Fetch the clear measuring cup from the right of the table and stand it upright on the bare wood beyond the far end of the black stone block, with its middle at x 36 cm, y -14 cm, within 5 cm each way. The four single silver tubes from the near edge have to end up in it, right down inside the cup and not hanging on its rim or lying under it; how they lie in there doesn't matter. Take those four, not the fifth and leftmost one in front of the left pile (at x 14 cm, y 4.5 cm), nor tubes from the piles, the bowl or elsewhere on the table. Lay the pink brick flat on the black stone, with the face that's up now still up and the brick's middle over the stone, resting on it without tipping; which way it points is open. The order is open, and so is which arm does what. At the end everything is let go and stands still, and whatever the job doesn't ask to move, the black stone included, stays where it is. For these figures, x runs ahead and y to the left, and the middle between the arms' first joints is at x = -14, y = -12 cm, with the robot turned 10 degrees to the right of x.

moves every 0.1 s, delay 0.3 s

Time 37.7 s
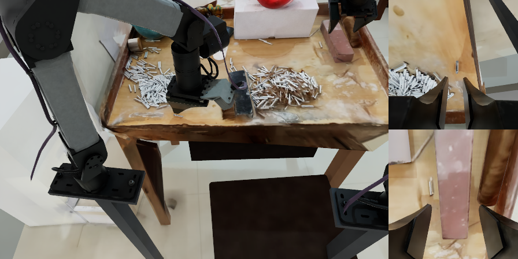C551 R603624440502589546600500495067 L481631373501600500469500405021

L498499498
hold
hold
hold
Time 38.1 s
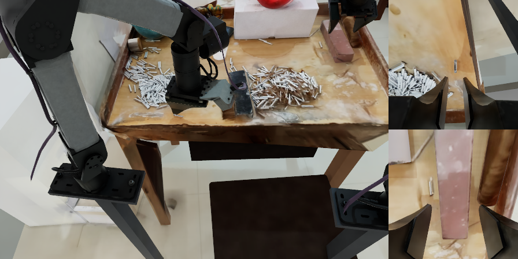C551 R603624440502589546600500495067 L480631373500600499469499405021

L502504501
L504510501
L504513501
L506516502
L508514503
L508513504
L507512504
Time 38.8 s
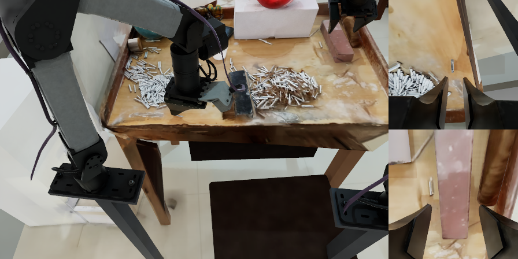C551 R603624440502589546600500495067 L479632372498600498469498405021

L506511504
L506514503
L506517503
L505517503
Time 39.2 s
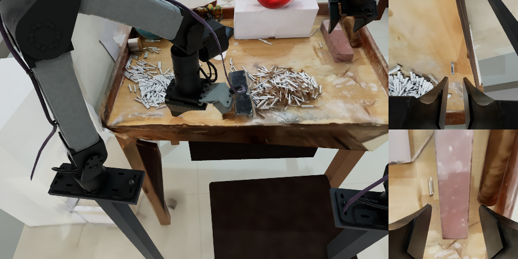C551 R603624440502589546600500495067 L480632372499600499469499405021

L505514503
L506510503
L505508503
L505507503
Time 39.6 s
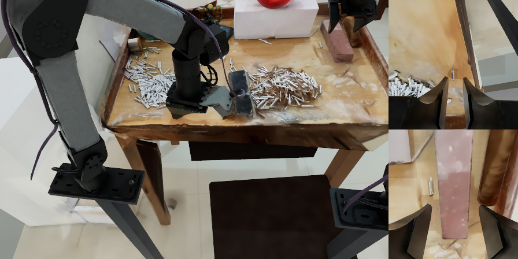C551 R603624440502589546600500495067 L480636372499600498469498405021

L504507502
L504506502
L503506502
L503505501
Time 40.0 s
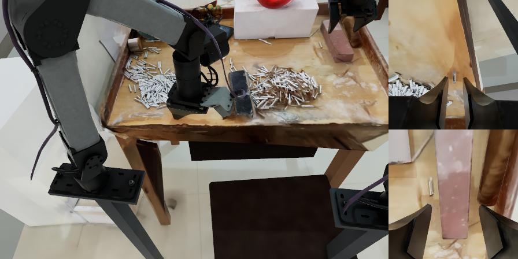C551 R603624440502589546600500495067 L480636372499600499469499405021

L502503501
L502502501
L502502501
L502502501
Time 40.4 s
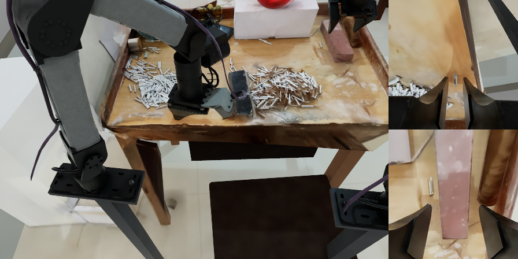C551 R603624440502589546600500495067 L481637373499600499469499405021

L501502501
L501502501500499500479
L500502500500500500479
L500501499500500500488
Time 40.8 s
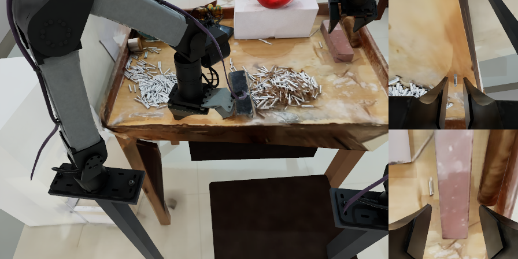C551 R603624440502589546600500495067 L481637373499600499469499405021

L501500500
hold
hold
hold
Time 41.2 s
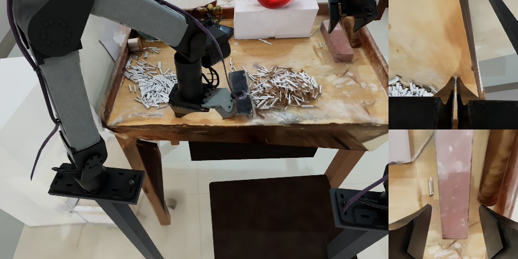C551 R603624440502589546600500495067 L481637373499600500470499405003

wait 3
L501485500
L500470500
L501471500
L501473500
L498478498
L496481497
L500467503
L503453508
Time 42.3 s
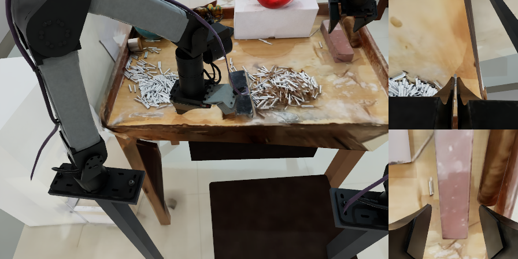C551 R603624440502589546600500495067 L482635373499600500469499405003

L512450528502490494498
L515458541502481491498
L516474552502471488498
L519491556500465486498
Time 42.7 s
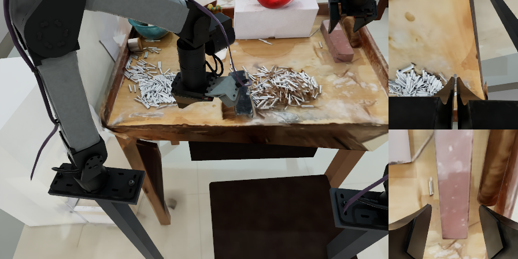C551 R603624440502589546600500495067 L485628376501600501470502405003

L523502555500463484498
L531502560503462480498
L537497566506461477498
L540494570507461476498
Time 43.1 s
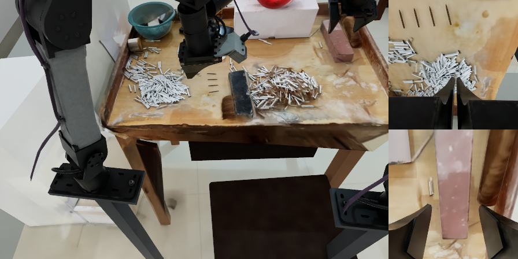C551 R603624440502589546600500495067 L490619393511599509496510401003

L541494573508460475497
L540496574508460475498
L535496568507463477498
L531494564507466479498
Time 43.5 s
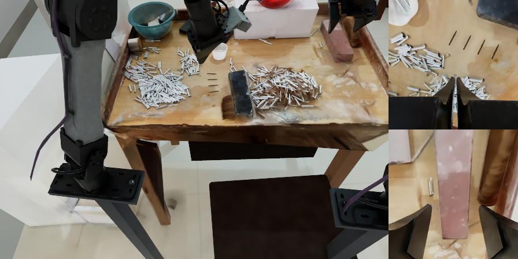C551 R603624440502589546600500495067 L500620414523595523540513409003

L523493552507472483498
L517492543507477486498
L508493531505484491498
L503494525505489494498
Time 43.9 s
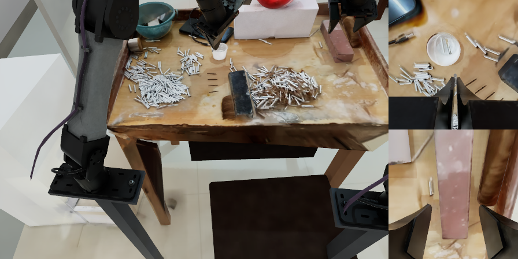C551 R603624440502589546600500495067 L510621430530588536568506427003

L500498521505493496498
L498502519505495498498
L498509518505496498498
L497516517504496499498
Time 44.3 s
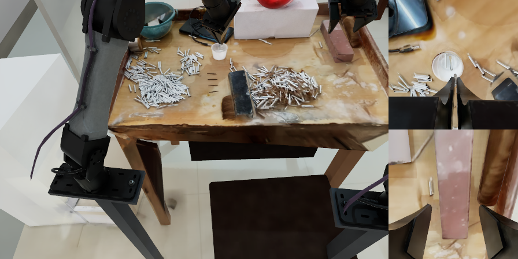C551 R603624440502589546600500495067 L512621433531586540575503434003

L496520515503496499498
L494522513502496500497
L494516513502497500498
L495511514503497500498
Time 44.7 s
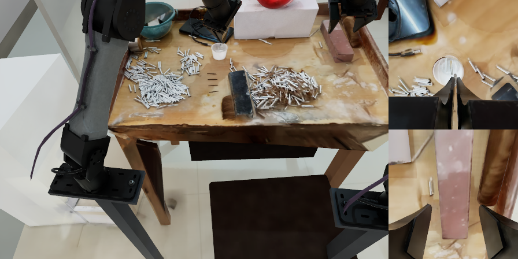C551 R603624440502589546600500495067 L513622434532585542576503435003

L495507514503497499498
L494506513503497499497
L494507512503497500497
L493507512502497500498
